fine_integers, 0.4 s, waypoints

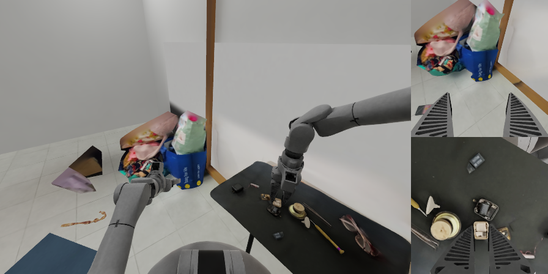R 354 -286 21, 0 0 -100, 38 93 0, 30. L 517 221 -32, 77 -3 -63, -1 -100 4, 119. Base. Camera -125 24 602, 87 0 -50, 0 -100 1
35369,-28626,2126,6048,30811,-4,3019,51710,22139,-3164,28028,185,13306,11913,0,0,0

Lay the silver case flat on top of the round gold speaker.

35341,-28576,2473,5979,30821,-36,2670,51711,22139,-3113,28034,186,13295,11913,-1,0,-1
